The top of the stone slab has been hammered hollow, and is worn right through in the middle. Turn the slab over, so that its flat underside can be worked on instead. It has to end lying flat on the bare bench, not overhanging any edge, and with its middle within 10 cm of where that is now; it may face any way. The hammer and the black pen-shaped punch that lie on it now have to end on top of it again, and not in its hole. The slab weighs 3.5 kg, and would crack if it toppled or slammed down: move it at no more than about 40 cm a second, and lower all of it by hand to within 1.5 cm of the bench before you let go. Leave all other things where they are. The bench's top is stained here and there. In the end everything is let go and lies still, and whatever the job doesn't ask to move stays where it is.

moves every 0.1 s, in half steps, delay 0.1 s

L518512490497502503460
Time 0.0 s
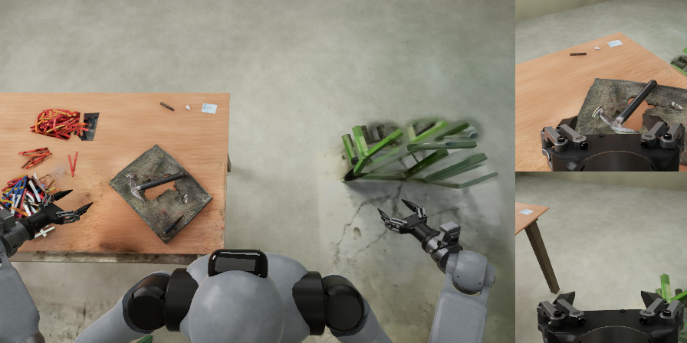C569 R604742313472560575594503533090e594709174 L347739321540560569587500450090e368711194

L536524477495506504460
L561542464490510506461e520472459
L576554454486510509480e526460450
L588560446485512510492
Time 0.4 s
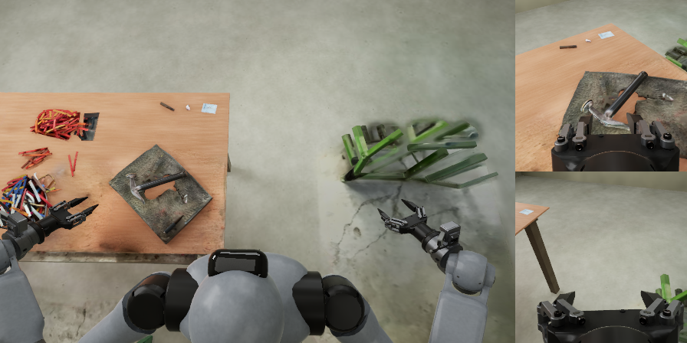C569 R604742313472560575594503533090e594709174 L355745316540565565585501447045e371708190

L593560445486514509500
L595560446486516509500
L595562446486514509500e530464461
L595562448485514510500e524458467
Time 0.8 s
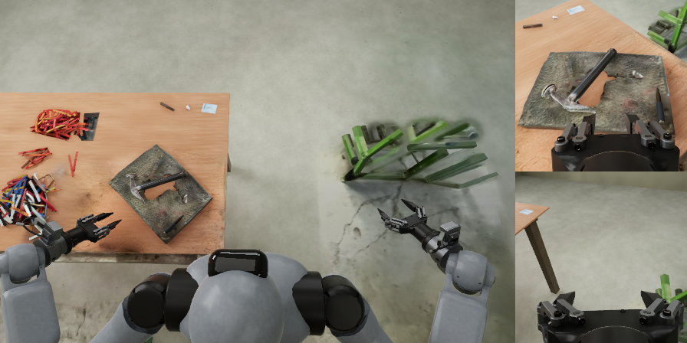C569 R604742313472560575594503533090e594709174 L373757306540573555580502440041e377704181

L597564447482516510500
L594568460486514509500
L593576471490512506500
L576568488493506501500
